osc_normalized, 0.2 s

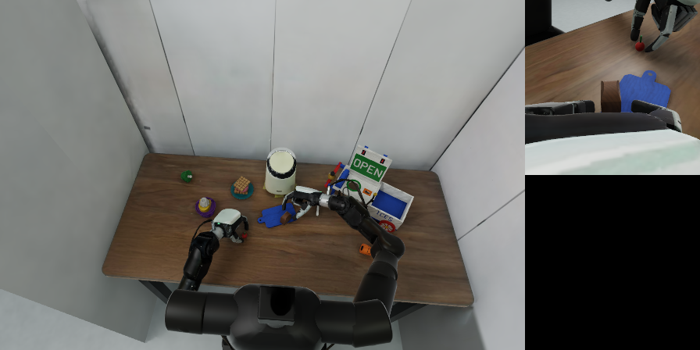R 453 -48 43, -64 59 -50, 68 74 0, 44, tips -43 123 171, -42 191 164, -32 123 100, -54 126 97, -74 129 93. L 357 130 20, -15 -49 -86, 96 -28 0, 42, tips 12 122 181, 13 186 175, 16 127 110, 35 129 106, 53 131 102. Camera -137 25 1165, 57 4 -82, 6 -100 0

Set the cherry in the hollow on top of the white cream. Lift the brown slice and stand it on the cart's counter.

[-0.014, 0.013, -0.029, 0.000, 0.000, 0.000, -0.07, 0.000, 0.000, 0.000, 0.000, 0.000, 0.000, 0.000, 0.000, 0.000, 0.000, 0.000, 0.000, 0.000, 0.000, 0.000, -0.001, -0.009, -0.037, 0.003, 0.004, -0.003, 0.24, 0.000, 0.000, 0.000, 0.000, -0.008, -0.001, 0.000, 0.000, 0.000, 0.000, 0.000, 0.000, 0.000, 0.000, 0.000]
